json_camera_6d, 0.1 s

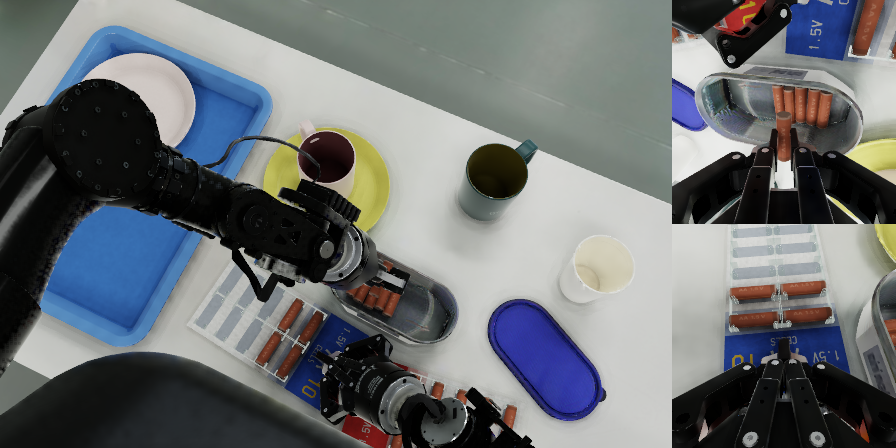R -14 182 976, -56 -17 81, 61 -75 26, 0. L 56 69 953, 37 24 90, -83 -34 44, 13. Camera 1000, 0 -33 -95
{"right": {"position": [-0.014, 0.182, 0.976], "rotation": [-0.562, -0.638, -0.527, 0.606, -0.751, 0.263], "gripper": 0.000}, "left": {"position": [0.056, 0.069, 0.953], "rotation": [-0.408, 0.909, -0.080, -0.834, -0.336, 0.437], "gripper": 0.013}}

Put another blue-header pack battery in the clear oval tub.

{"right": {"position": [-0.014, 0.180, 0.976], "rotation": [-0.563, -0.637, -0.526, 0.607, -0.751, 0.260], "gripper": 0.000}, "left": {"position": [0.070, 0.088, 0.981], "rotation": [-0.405, 0.910, -0.087, -0.830, -0.327, 0.451], "gripper": 0.000}}
